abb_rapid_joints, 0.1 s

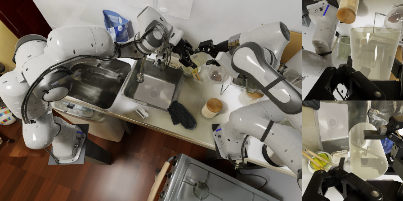R joints 15 -66 10 -166 42 126 24, 283 -251 381, 30 55 -78, 26 74 63, 89. L joints -73 18 15 -100 -67 135 78, 282 -231 351, -27 -74 -62, 96 -20 -17, 70. Camera -245 -2 1070, 41 -1 -91, -2 -100 0
T_ROB_R: MoveAbsJ [15.0,-66.1,10.4,-166.1,42.0,126.1,24.4], vmax, fine, tool0;
T_ROB_R: g_MoveTo 88.8;
T_ROB_L: MoveAbsJ [-73.3,17.7,14.6,-99.9,-66.6,134.7,77.8], vmax, fine, tool0;
T_ROB_L: g_MoveTo 69.8;

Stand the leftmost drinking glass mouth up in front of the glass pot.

T_ROB_R: MoveAbsJ [15.0,-65.5,10.8,-166.0,42.0,126.1,24.6], vmax, fine, tool0;
T_ROB_L: MoveAbsJ [-73.5,17.3,14.6,-100.2,-66.4,134.8,77.6], vmax, fine, tool0;
T_ROB_L: g_MoveTo 28.9;
